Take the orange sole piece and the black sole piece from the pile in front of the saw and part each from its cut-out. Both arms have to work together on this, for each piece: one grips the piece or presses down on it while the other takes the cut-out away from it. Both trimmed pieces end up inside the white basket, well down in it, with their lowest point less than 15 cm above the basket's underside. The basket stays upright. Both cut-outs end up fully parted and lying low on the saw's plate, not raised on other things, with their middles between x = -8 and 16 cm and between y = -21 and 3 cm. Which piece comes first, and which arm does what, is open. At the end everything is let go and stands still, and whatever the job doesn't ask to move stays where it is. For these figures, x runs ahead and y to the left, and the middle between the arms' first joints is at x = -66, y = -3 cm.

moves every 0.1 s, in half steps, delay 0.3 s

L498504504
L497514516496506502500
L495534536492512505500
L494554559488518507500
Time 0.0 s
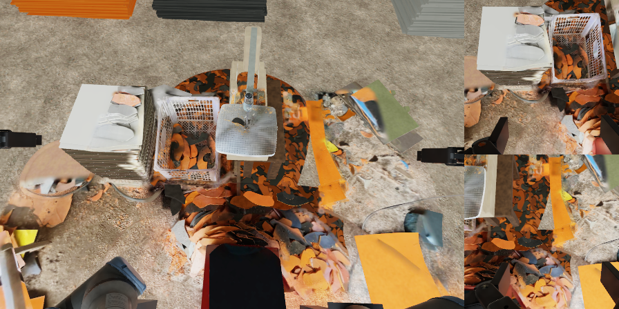C563 R612619313501589546600502495088 L391615322502587549600500496088

L497574576487522509500
L509598594483528511500
L528624606481532515500
L550648617481538519500
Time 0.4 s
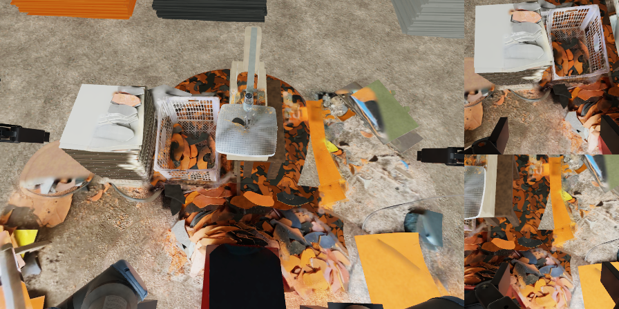C563 R612619313501589546600502495088 L390623331503590544599504486088

L577672617481540521500
L604692611480544524500
L631712597480546528500
L658726575482550531500
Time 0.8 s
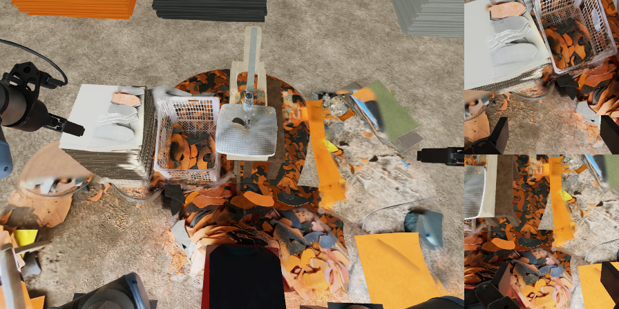C563 R612619313501589546600502495088 L398648352501595533592512463088

L676738546486550533500
L687742511488550533500
L689744474490552533500
L680738441492552533500
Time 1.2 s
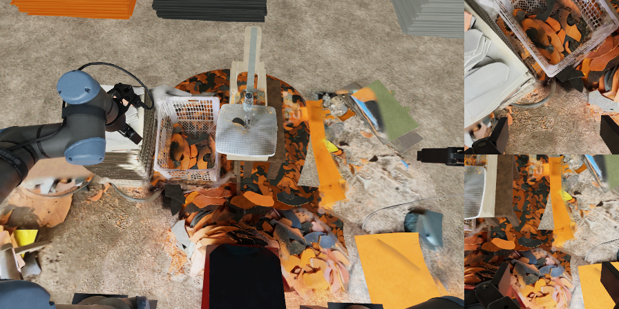C563 R612619313501589546600502495088 L425688367491597523574522436088

L666726412496550534500
L645710391498546532500
L622690379500544530500
L595668373502542528500
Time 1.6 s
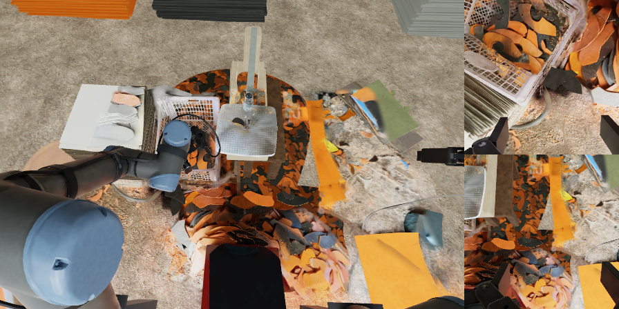C563 R612619313501589546600502495088 L458731359478595524544531415088

L571644377504538524500
L550618386504532522500
L531592406503524516500
L519566426503518512500
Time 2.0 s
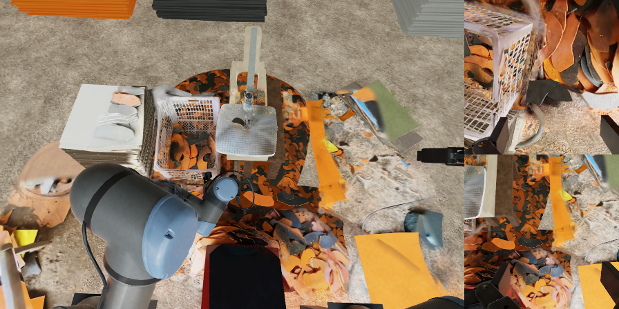C563 R612619313501589546600502495088 L478763336469590532513538408088

L509540455502512506500
L503518480500506504500
L500506496
hold
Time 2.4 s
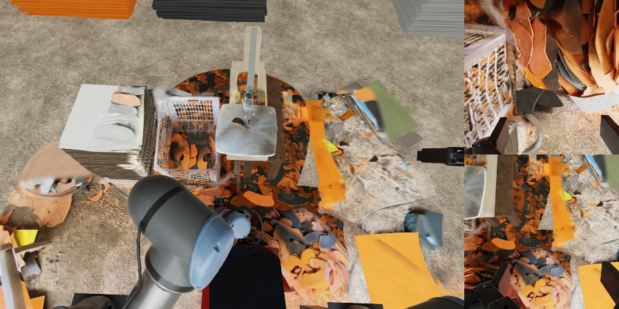C563 R612619313501589546600502495088 L483776322467586538498540408088

hold
hold
hold
L504506504
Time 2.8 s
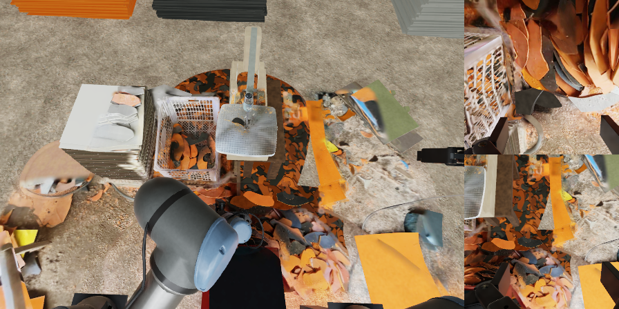C563 R612619313501589546600502495088 L483777322466586538497540408088

L523524516494504498500
L549548537488508497500
L574572555479514493500
L589588568475518492500
L602600577471522488500
L608604582469522486500
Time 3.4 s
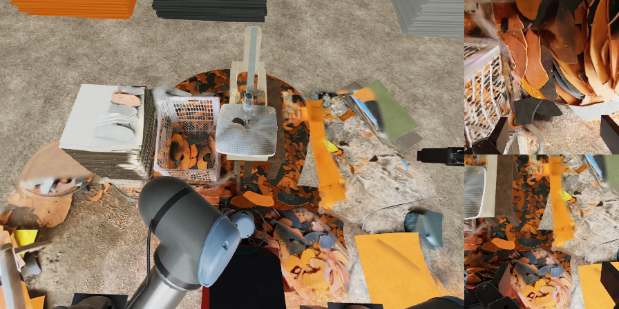C563 R612619313501589546600502495088 L490784327469589534494534406088

L610602584469524484500
L606596583471524484500
L598588577473526482500
L587576570475524482500
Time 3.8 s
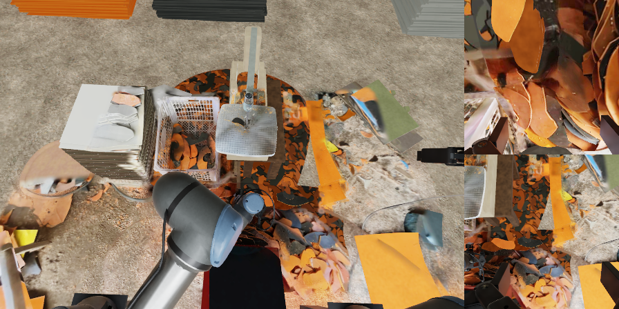C563 R612619313501589546600502495088 L509802342481596520483516403088

L574562559479522481500
L562546550483518485500
L545534535487512489500
L528520522491508493500
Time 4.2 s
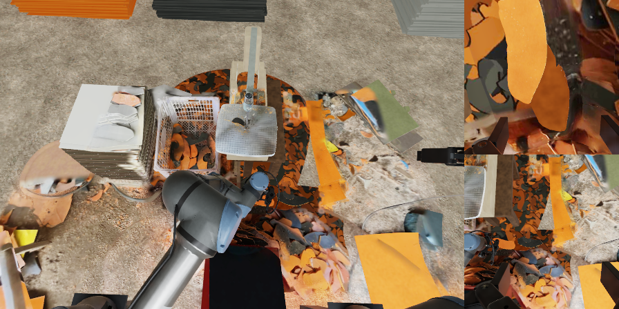C563 R612619313501589546600502495088 L526817355494600506469504405088

L511510507496504496500
hold
hold
hold
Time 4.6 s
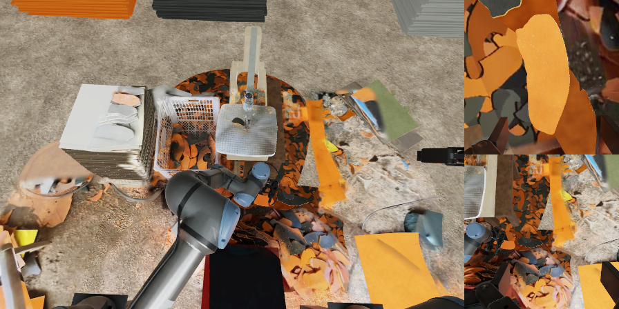C563 R612619313501589546600502495088 L532821360500600500463500407088

hold
L502534502
L508598499
L510624497
L508582495
L502524496
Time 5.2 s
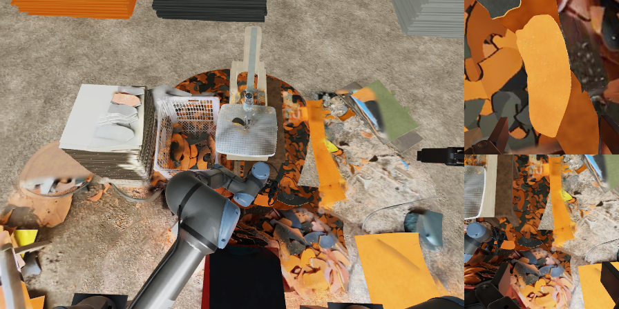C563 R612619313501589546600502495088 L533827360500600500463500407088

hold
hold
L504496502
L504496502
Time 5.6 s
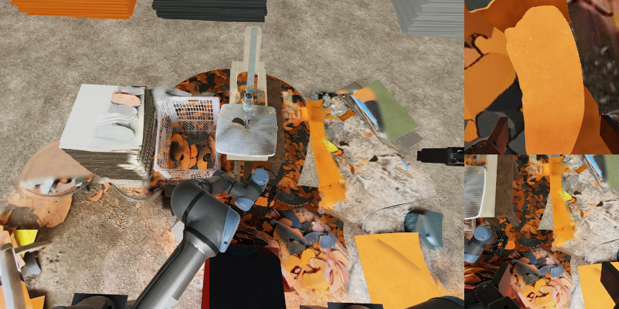C563 R612619313501589546600502495088 L533838359499600499463499407088

L504496502
L502496504
L502498504
hold
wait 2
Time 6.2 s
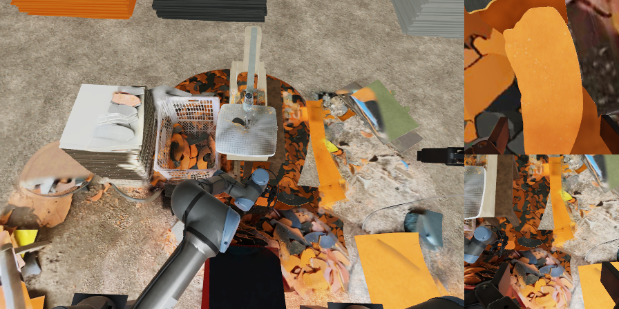C563 R612619313501589546600502495088 L534838359500600499463499407088

hold
hold
R500500500500500500460 L498500498500500500461
R500500500500500500460 L498500498500500500461
R500500500500500500460 L498500498500500500462
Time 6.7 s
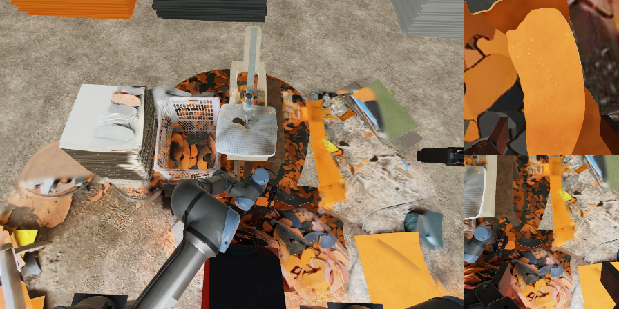C563 R612619313501589546600502495088 L534837359500600500463500407088

R500500500500500500460 L502496504502500500478
R500500500500500500476 L498494498500500500492
R500500500500500500483 L500496502502500500492
L498498496500500500492
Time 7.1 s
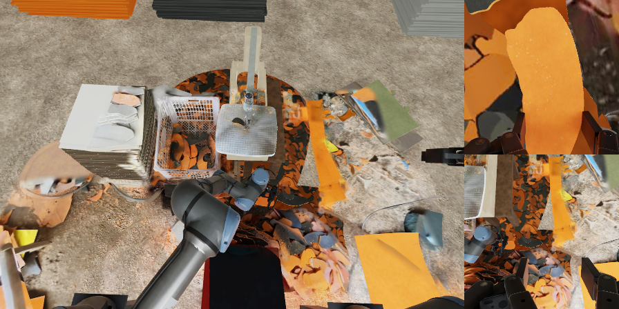C563 R612619313501589546600502495047 L533837359500600499463499407057

hold
hold
hold
L504492498500502498490
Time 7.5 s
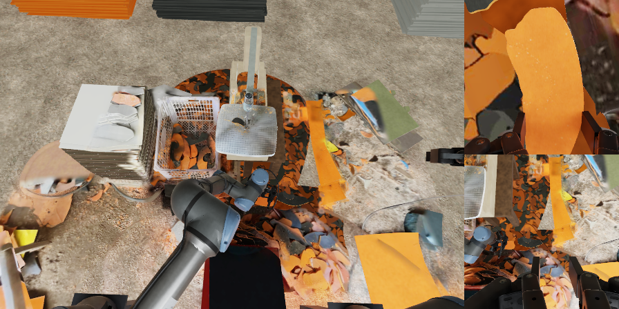C563 R612619313501589546600502495031 L533837359500600500463500407057

L509474491500510496490
L519448479499520492490
L526420466501532488490
L531396452501540484490
L530378438503548482490
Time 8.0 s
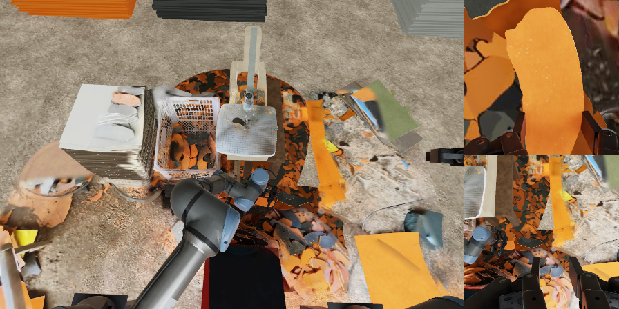C563 R612619313501589546600502495031 L535833358502600500458501409057

L526364422505554480490
L519354406506558477490
L513348395508560477490
L504348385510560477490
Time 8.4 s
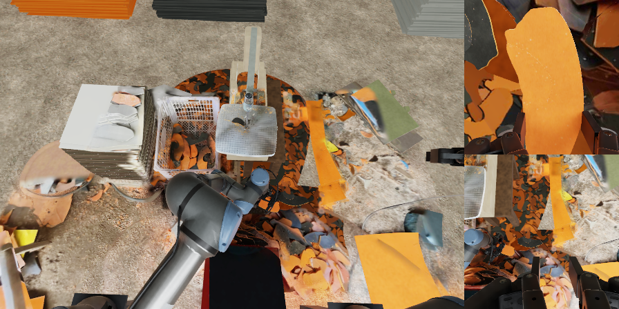C563 R612619313501589546600502495031 L540812347513599499434508425057

L496354382512558477490
L490366382513552479490
L484382391511546481490
L483402403511538485490
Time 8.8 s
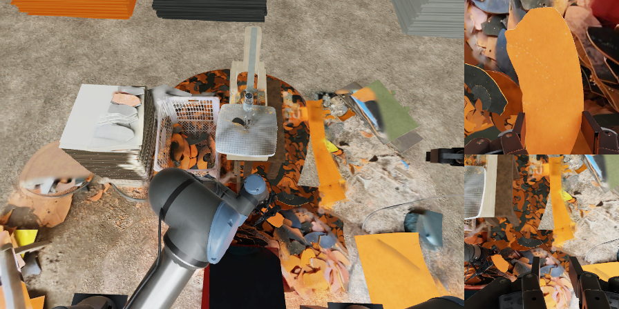C563 R612619313501589546600502495031 L541785327527596497414523455057

L485426425509530487490
L490456451505518492490
L494482478502508496490
L498496494
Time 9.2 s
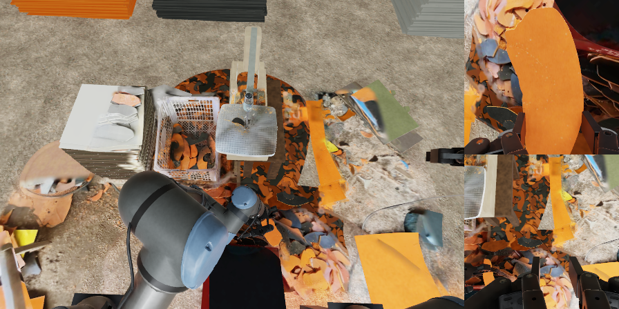C563 R612619313501589546600502495031 L538766309536593496408534480057

hold
hold
hold
L493484513500502498490
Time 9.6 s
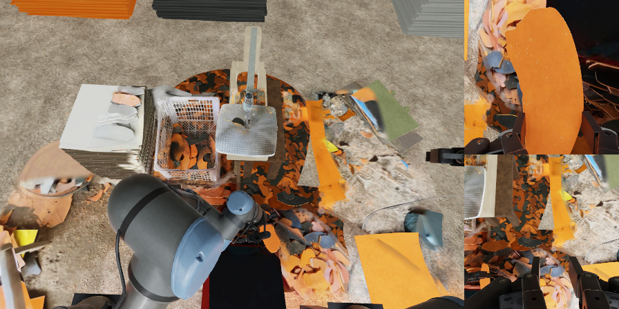C563 R612619313501589546600502495031 L537763307537593495408536483057

L474444552499502488490
L445386600498502474490
L412336639501502462490
L385302653509500455490
L364294646517498455490
L361304624523496456490
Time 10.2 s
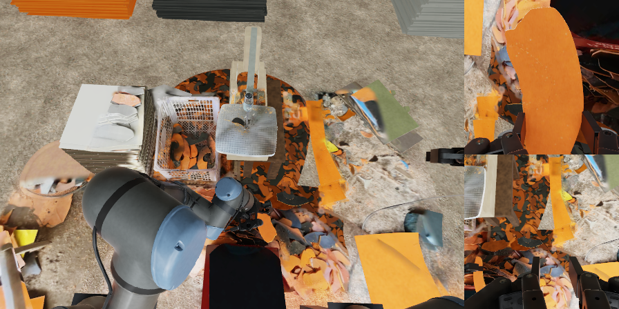C563 R612619313501589546600502495031 L529746321549587494414548484057

L378340593522498464490
L418394556516498477490
L464454523507498489490
L492490503
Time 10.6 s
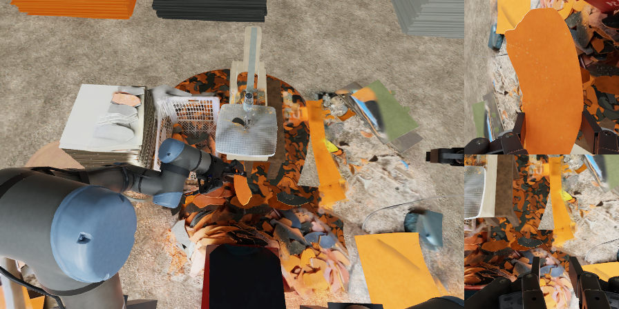C563 R612619313501589546600502495031 L505711345571570505430571491057

hold
hold
hold
R491504509500500502500
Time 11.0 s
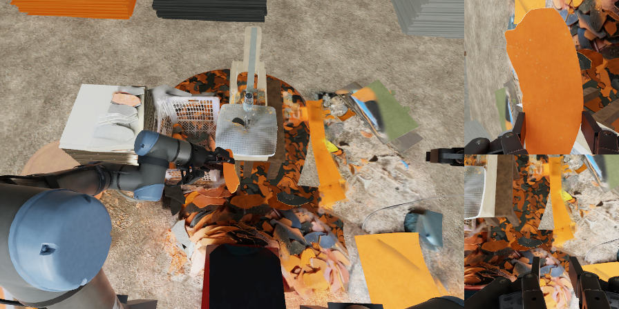C563 R612619313501589546600502495031 L500705348574567508434574493057

R464518533497496508500
R422540564495492516500
R380566593490488525500
R343588607488486531500
R317610611482484535500
R297628601481482537500
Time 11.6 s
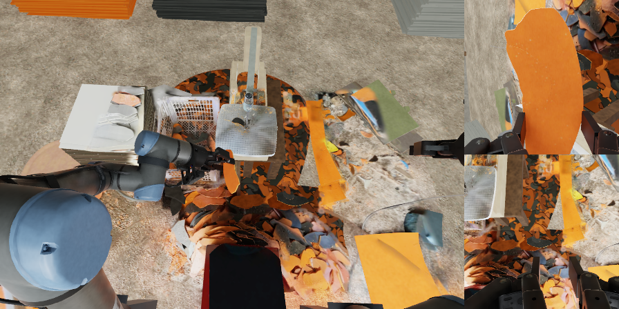C563 R601625323491589544599510499031 L500705348574567508434574493057

R285644584477480540500
R282656560473480540500
R290660533471480538500
R306656508471480536500
